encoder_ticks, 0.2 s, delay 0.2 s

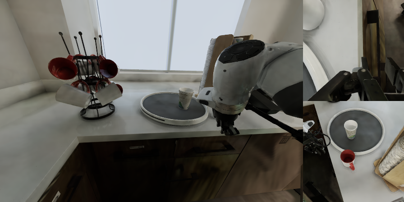R joints -8 -8 29 -153 -38 132 -5, 376 39 50, 6 -51 -86, -81 47 -34, 31. Camera 271 494 326, 74 -53 -41, -57 -82 3
1957,1961,2380,303,1614,3553,1991,31

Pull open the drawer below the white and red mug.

1986,2204,2407,331,1225,3528,2457,31
